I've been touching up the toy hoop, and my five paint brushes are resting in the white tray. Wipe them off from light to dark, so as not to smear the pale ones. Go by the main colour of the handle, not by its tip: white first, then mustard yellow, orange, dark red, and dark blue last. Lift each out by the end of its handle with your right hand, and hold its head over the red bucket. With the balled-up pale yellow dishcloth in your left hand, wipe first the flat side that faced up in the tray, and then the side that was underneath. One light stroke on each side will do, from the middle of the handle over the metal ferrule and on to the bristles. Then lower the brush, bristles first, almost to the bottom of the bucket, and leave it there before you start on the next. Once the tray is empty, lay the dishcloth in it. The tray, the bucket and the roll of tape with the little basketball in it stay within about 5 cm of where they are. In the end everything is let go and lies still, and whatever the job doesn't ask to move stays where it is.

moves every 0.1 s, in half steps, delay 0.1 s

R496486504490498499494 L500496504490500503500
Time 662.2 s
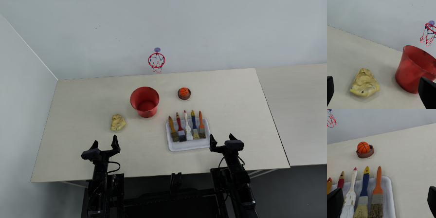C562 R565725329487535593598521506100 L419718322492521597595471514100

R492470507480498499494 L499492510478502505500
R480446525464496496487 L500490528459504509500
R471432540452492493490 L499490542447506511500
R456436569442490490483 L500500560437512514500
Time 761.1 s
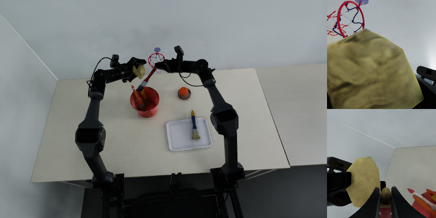C562 R484683409407525528535587535012 L465685407569540560545411507085

L542528533
L532512508
L513508491
L503512482
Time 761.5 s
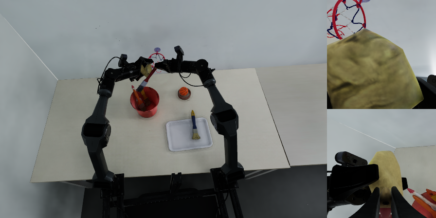C562 R484683409407525528535587535012 L471690413568540561545411508085

L492516469
L484520463
L479524459
R500498504 L479526457
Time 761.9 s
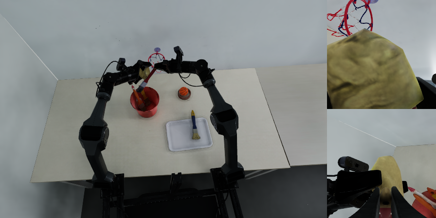C562 R484683408407526527534587535012 L468693410567540563545411509085

R502498506 L479526457500506500490
R504496506 L479524455500506500490
R504498506 L479524455500506500490
R502498506 L481524453500508500490
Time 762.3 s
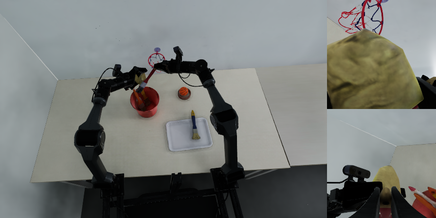C562 R483683408407526527534587535012 L462698403566541563545411510085

R502498506 L481526453500508498490
R502498504 L481526451500508498490
R502500504 L483526451500508498490
R502502504 L483524451500508498490
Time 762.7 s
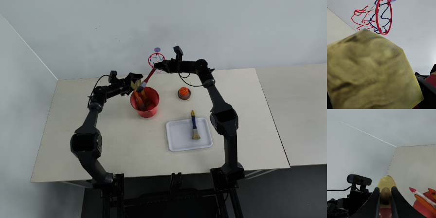C562 R483683408407525527534587535012 L456703397566540564545411510085

L466514466500508498490
L451506479500508498490
R502506500 L465500488500508498490
R500508496 L480500493
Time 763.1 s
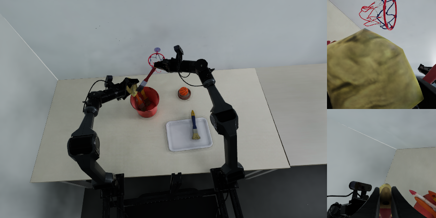C562 R484682409408525529534587535012 L451705392568540562544411508085

R498508494 L490502497
R498508494 L498502498
R498508494
R498506494 L498504500
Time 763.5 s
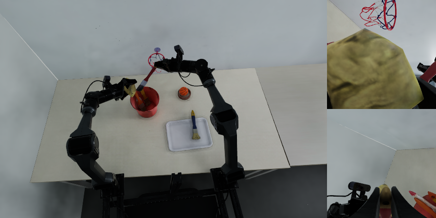C562 R484682409408524530534587535012 L449705392568539561544411508085

R498506494
R498504496
R500504498 L498502502
hold
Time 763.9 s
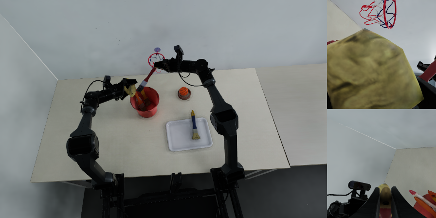C562 R484682409407525529534587535012 L450705392569539560544411507085

hold
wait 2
L489492483
L480482467
R494506498507502490490 L468466436500498500490
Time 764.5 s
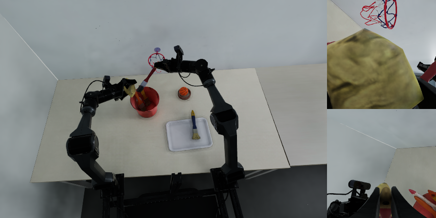C562 R484682409407525528534587535012 L448705391569540560545411508085

R488510495511502483490 L461452413
R481516491522502471490 L471446394496490500490
R471512488530502464490 L483446387494482500490
R463508486537504458490 L503456386490472497490
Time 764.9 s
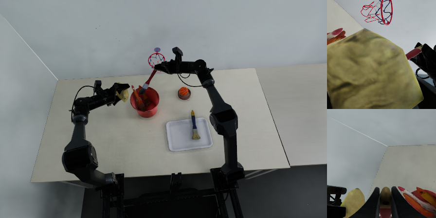C562 R483687409411534530544581539012 L442697378567540563545411509085

R461504486543504453490 L519462389488466497490
R463498488545506453490 L519474413490466497490
R465496488547506453490 L518482435492468498490
R465498490547506453490 L508492464494478498490
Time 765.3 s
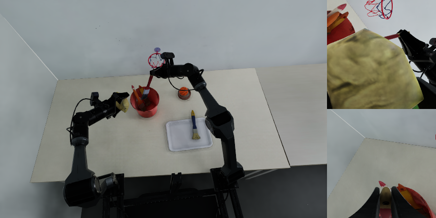C562 R477693405423552537563557553012 L445690360557543570542412520085

R465502490547506453490 L501498486498488498490
R463528488543506457490 L496502498500492498490
R463548486541506460490
R465564484534504470490
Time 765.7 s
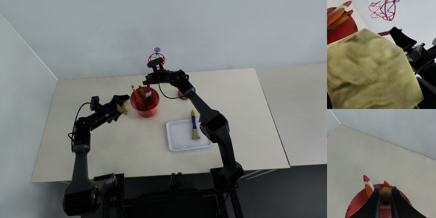C562 R472698403438562548574527561012 L446689357553544572541412524085

R467570484529504478490
R473558490523502489490
R478544497518502497490
R484530501516500501490
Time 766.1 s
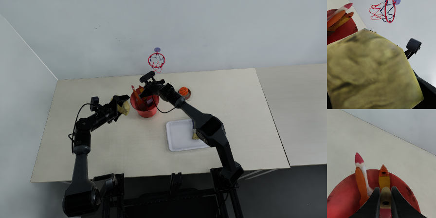C562 R467716398451566557578505563012 L446689356552544573540412524085

R486528501512500505490
R486514501508498504490
R484500501506498504490
R484488501506498504490
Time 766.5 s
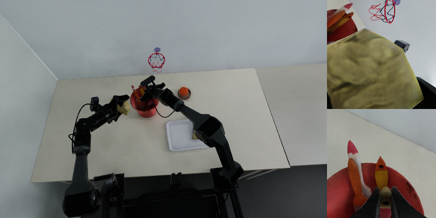C562 R467723398452565559579502562012 L446689357552544574540412525085

R484482499508498506490
R484480501508498506490
R486482501508498504490
R488484499506498504490
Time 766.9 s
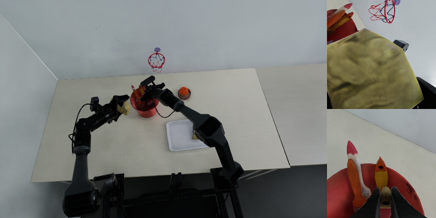C562 R467723399452564560579502562012 L446689357552544574540412524085

R492488499
R494490500
R498494500
R500496500
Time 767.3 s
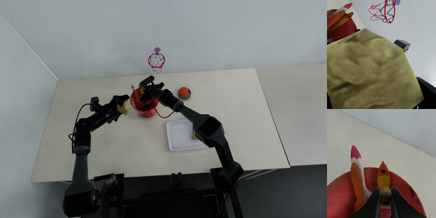C562 R466722399450562561578502562012 L446689357552544574540412524085

hold
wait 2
R500498500500500500523
R500496500500500500523
R500496500500500500516
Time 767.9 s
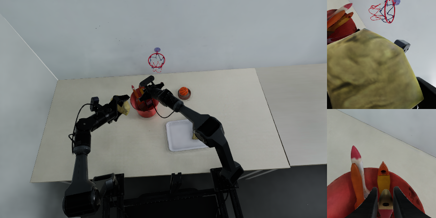C562 R465722399450562561578502562017 L446689357552544574540412524085

hold
hold
hold
hold
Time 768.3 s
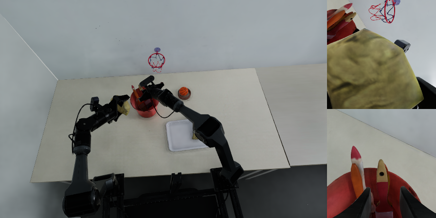C562 R465721399450562561578502562033 L446689357552544574540412524085

R509484489
R517468479
R534448462
R547438451496502498500
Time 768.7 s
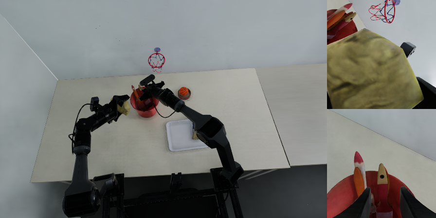C562 R467716397449560562578502563033 L446689357552544574540412524085

R581472459483510489500
R610508471471518482500
R627568488457526477500
R638608505452532473500
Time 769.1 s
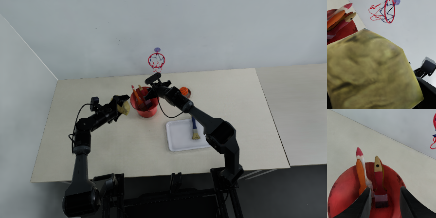C562 R475707391452564561580502560033 L446689357552544574540412524085

R640628505448534473500 L509492509494502496490
R640632499445536475500 L519486517490506493490
R641632485441538476500 L532476532485508487490
R642630475439538476500 L542476541479510485490
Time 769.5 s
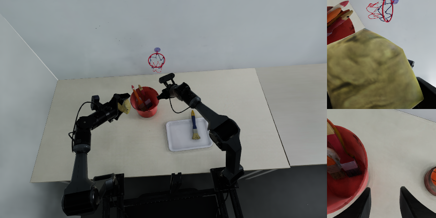C562 R499722393474584548590504542033 L448687358554543572537411526085

R643620459439538476500 L557476550471512480490
R643614449437540478500 L567476554465512480490
R630598440441538480500 L567484550463510482490
R618586435443536482500 L563490546465510484490
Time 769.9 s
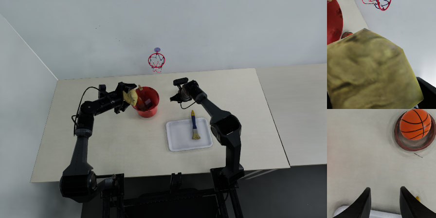C562 R521737389491597525598503522033 L457682367563546563528411537085

R594568440453528487500 L554498535471508488490
R576556445459524489500 L544502529474506492490
R549542459470516492500 L527506518484504497490
R528530470480508495500 L511506509492502501490
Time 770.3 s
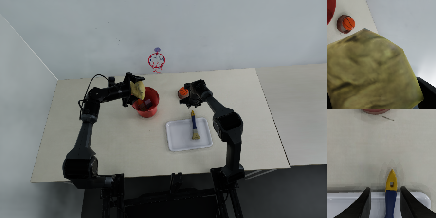C562 R535745383499600505600500507033 L466680373569550553523416549085

R515524477486504497500 L502508504
R511524481488504497500 L500506502
R511522483488504497500 L500506502
R513522483488504497500 L500506502
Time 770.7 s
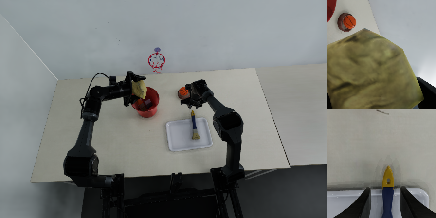C562 R536746382500600503600500505033 L467680373569551552523417551085

R511518485490504497500 L500506502
R507512490494502498500 L500504502
R502506494
hold
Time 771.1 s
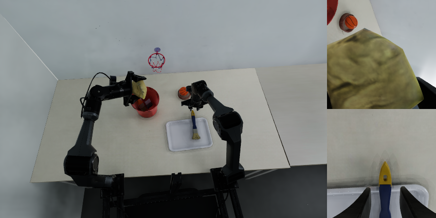C562 R537748380501600498600499504033 L467681373568552551524417551085

hold
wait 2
R500522502
R500544502496500500500
R498562502
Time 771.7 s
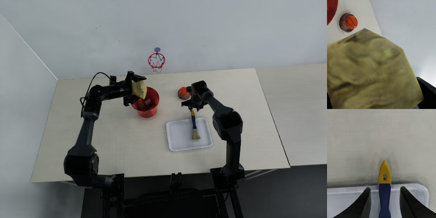C562 R538750379502600497600499504033 L467681373568552551524417551085

R498568506
R498562508
R495556510
R495534510504500502495
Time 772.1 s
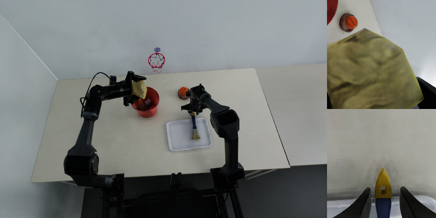C562 R538761378503600494600498504033 L467681373568552551524417551085

R495516510504500502495
R496502508504500502495
R496498508
R496500508
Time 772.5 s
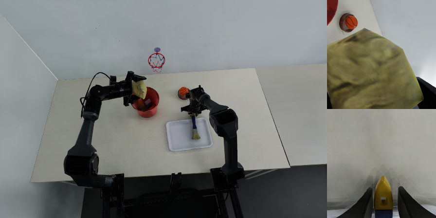C562 R538764378502600494600498503028 L467681373568552551524417551085

R498498506
R498498504
hold
R500498502500498500495
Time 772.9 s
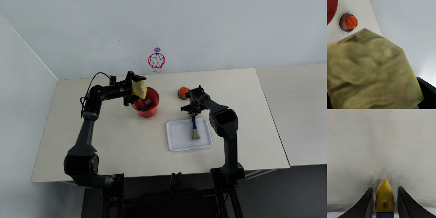C562 R538764379502600495600499503027 L467681373568552551524417551085

R500498502500498500495
R500498500500500500495
R500498500500500500495
R500500500500500500495
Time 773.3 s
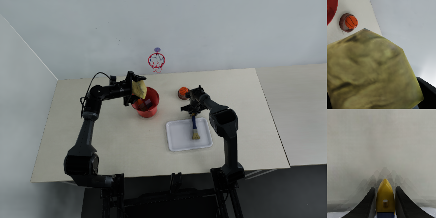C562 R538764379502600495600499503021 L467681373568552551524417551085

R500498500500500500495
R500498500500500500495
R500500500500500500495
R500478500500500500508
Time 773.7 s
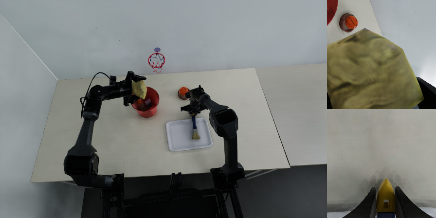C562 R537764379502600495600499503020 L467681373568552551524417551085

R500456502
R494422508504500502500
R487394511506502504500
R458380529513506519500
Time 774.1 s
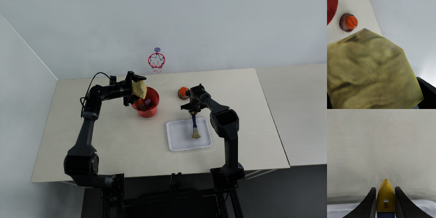C562 R537758380501600496600499503020 L467681373568552551524417551085

R429380546520510531500
R406378556523512542500
R398376558525512548500
R397368550525510550500
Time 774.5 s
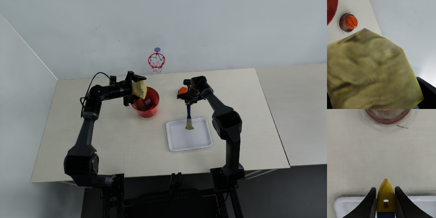C562 R526739388484598507599516499020 L467681373568552551524417551085

R399362542525508552500
R398356536527504552500
R394354533531502554500
R389356537534500558500
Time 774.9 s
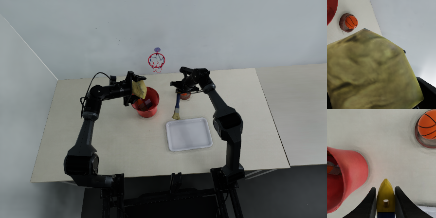C562 R512719396459589521591542498020 L467681373568552551524417551085

R387358539538498561500
R389364541542498559500
R395370544544500559500
R409380546545506555500
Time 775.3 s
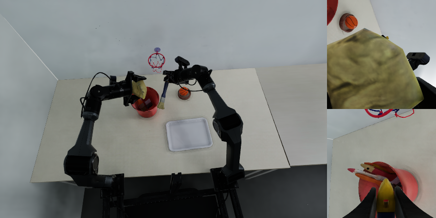C562 R495701402434566536573568508020 L467681373568552551524417551085

R423390547543510551500
R447416545534514540500
R468442538524516532500
R482474525513512519500
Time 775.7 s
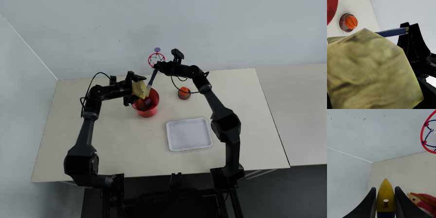C562 R483684409422537551553582522020 L467681373568552551524417551085

R491492513505506508500
R494500506
R496500502
R496500502
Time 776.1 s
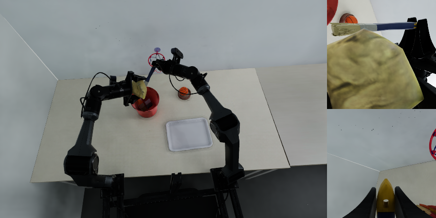C562 R482682411422531555550584523020 L467681373568552551524417551085

R496498500
R496498500
hold
hold
hold
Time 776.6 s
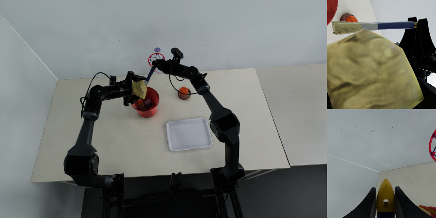C562 R482682412423531555550584523020 L467681373568552551524417551085

hold
L516504499506502496490
L530508498512502495490
L554516495525506492490
L570516494533506490490
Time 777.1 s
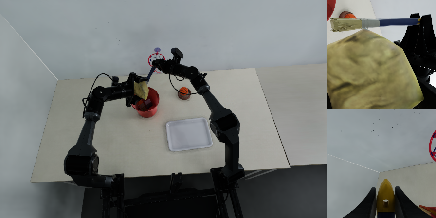C562 R482682412423531555550584523020 L469682373570551551524417550085

L574526509535506490490
L569538524531502492490
L548544535520500495490
L532552540510498499490
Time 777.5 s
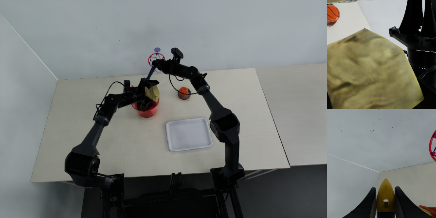C562 R482682412423531555549584523020 L481687374575538554522408534085

L500540538
R500500498500496502500 L478528535504498504490
R502500496498486504500 L470520526509500511490
R504502492498478506500 L473514520513502515490
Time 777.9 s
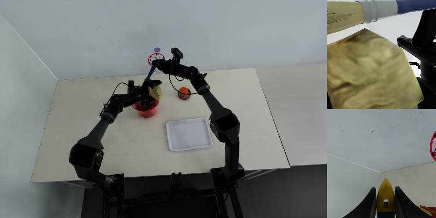C562 R482682412422530555549584523020 L484695380575536556521407531085

R507502488498472506500 L477510517517506519490
R509498487498468506500 L475510518519504521490
R507496482500466506500 L473510518519504521490
R507496480502466504500 L473510516519502521490
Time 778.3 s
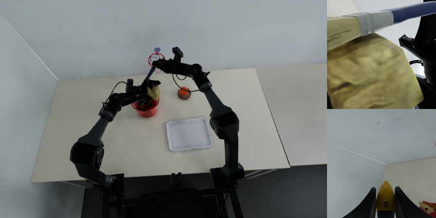C562 R482683412416528546543586527020 L482697382574538556530408524085

R505496480502470504500 L477508515517502519490
R505496480502474502500 L479506513515500515490
R505496482502480500500 L481504511513500511490
R503496482500486500500 L483502511509498509490
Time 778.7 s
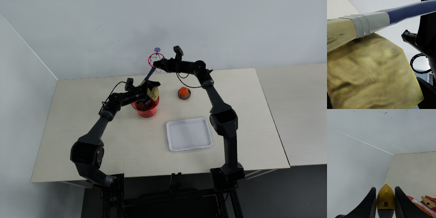C562 R483683411409525534536587533020 L481699382572540556539409515085

R501498484500490500500 L494500496506496504490
R501498486500492500500 L505498478504494502490
R501498488500492500500 L501478458504494502490
R503496490498494500500 L498454442
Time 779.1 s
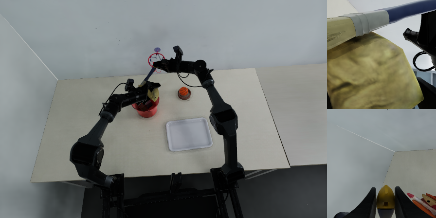C562 R483683410408525531535587535020 L481700381571541557541410513085

R504496496 L471430444498496502490
R506494500 L451422451492494505490
R504498502 L440442468481492509490
R502498502 L433460484473486510490
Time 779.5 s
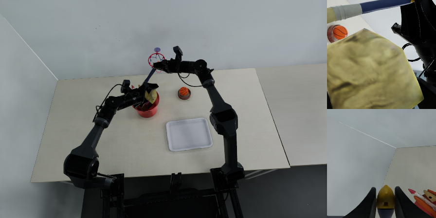C562 R483683409407525528534587535020 L477689373569543558542411516085

L444478491475486510490
L452486493477488509490
L470490494488492505490
L484494495494496504490
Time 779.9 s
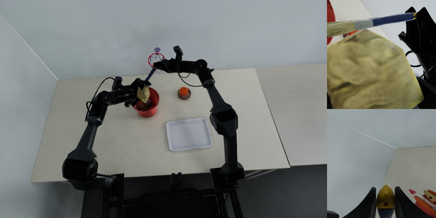C562 R483683409407525528534587535020 L469685372563554555545416530085

L490498499
L494496500
L494496500
L494496500
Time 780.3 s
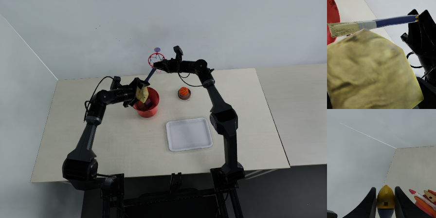C562 R483683409407525528534587535020 L468685371562556555546417533085

L496498500
L496496500
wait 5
R500500500500500500490 L535502512510504499490
L568506526518506497490
L589512546524508498490
